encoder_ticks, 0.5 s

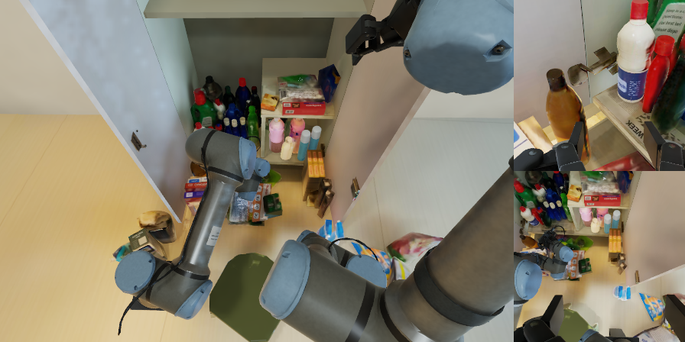R joints 61 -115 50 -49 -76 -28, 251 -237 1168, 47 2 -88, 3 -100 -1, 88. L joints -110 -158 -97 14 146 -58, 642 180 313, 53 68 -50, 79 -62 0, 55. Camera -169 -44 1474, 53 3 -85, 3 -100 -2
2743,736,2619,1488,1188,1724,88,798,247,939,2204,3704,1393,55

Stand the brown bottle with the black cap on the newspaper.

2743,736,2619,1488,1188,1724,88,881,275,966,1908,3753,1099,55
